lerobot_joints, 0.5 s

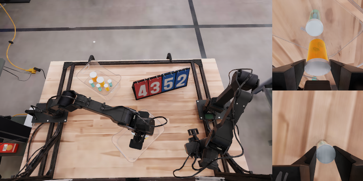R joints 64 87 47 -40 15 53, -228 -301 56, -5 29 -95, 99 17 0, 25. L joints -16 132 113 -48 -1 -1, -148 -63 87, -10 -38 -92, 96 -26 1, 45. Camera -311 -26 931, 45 0 -90, -2 -100 -1
{"right_j1.pos": 64.0, "right_j2.pos": 87.5, "right_j3.pos": 47.3, "right_j4.pos": -39.8, "right_j5.pos": 14.5, "right_j6.pos": 53.0, "right_grip.pos": 31, "left_j1.pos": -15.9, "left_j2.pos": 132.1, "left_j3.pos": 113.2, "left_j4.pos": -47.8, "left_j5.pos": -0.5, "left_j6.pos": -0.6, "left_grip.pos": 56}

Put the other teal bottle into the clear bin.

{"right_j1.pos": 64.0, "right_j2.pos": 87.4, "right_j3.pos": 47.3, "right_j4.pos": -39.8, "right_j5.pos": 14.5, "right_j6.pos": 53.0, "right_grip.pos": 0, "left_j1.pos": -16.0, "left_j2.pos": 135.8, "left_j3.pos": 115.2, "left_j4.pos": -49.3, "left_j5.pos": -0.3, "left_j6.pos": -0.2, "left_grip.pos": 75}
